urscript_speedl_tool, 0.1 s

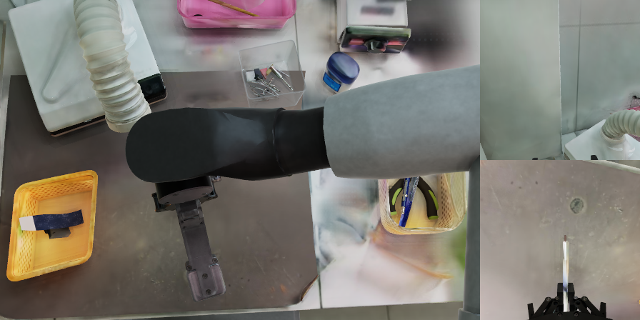R -34 807 153, 0 100 0, -97 0 -25, 6. L -366 617 291, 19 29 94, 98 0 -20, 71. Camera 856, 6 96 26, 100 -6 0

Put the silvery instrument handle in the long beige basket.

speedl(in_tool([0.005, -0.160, -0.106, 0.02, -0.04, 0.19]), a=5) # right
rq_move(255) # right
speedl(in_tool([0.000, 0.000, 0.000, 0.00, 0.00, 0.00]), a=5) # left
rq_move(0) # left
